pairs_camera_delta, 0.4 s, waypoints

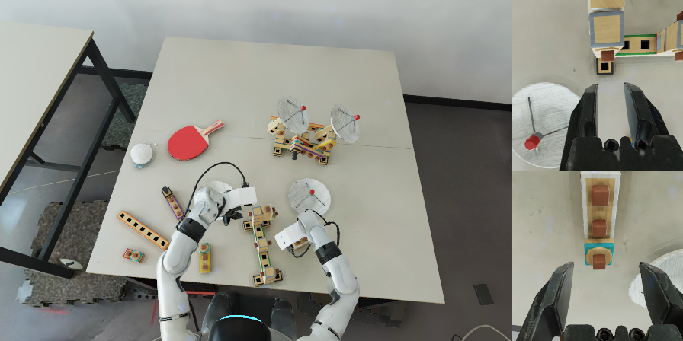R 176 205 986, 16 36 92, -44 -81 39, 56. L -51 134 932, 46 33 82, 20 86 -47, 23. Camera 1050, 1 -47 -88

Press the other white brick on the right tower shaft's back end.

R: position x=+7 y=+10 z=+18 rotation rx=-0.9 ry=+2.8 rz=-2.1 grip=+1 | L: position x=+0 y=+0 z=+0 rotation rx=+0.1 ry=+0.0 rz=+0.1 grip=+1
